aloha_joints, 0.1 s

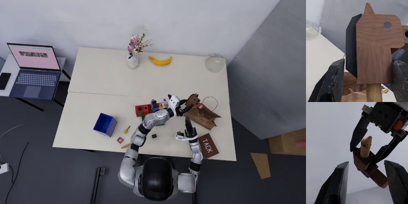R joints -5 -16 -17 -22 -82 -28 -19, 308 -147 251, 75 39 54, -62 11 78, 38. L joints -80 5 -13 19 -69 50 15, 382 -145 311, 54 -83 -10, -75 -53 40, 43. Camera 66 27 1124, 35 2 -93, 8 -100 1
[-1.403, 0.081, -0.230, 0.327, -1.210, 0.879, 0.263, 0.50, -0.084, -0.272, -0.298, -0.381, -1.436, -0.489, -0.333, 0.44]

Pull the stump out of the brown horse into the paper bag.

[-1.403, 0.081, -0.230, 0.327, -1.210, 0.879, 0.263, 0.00, -0.090, -0.268, -0.293, -0.370, -1.434, -0.488, -0.342, 0.44]
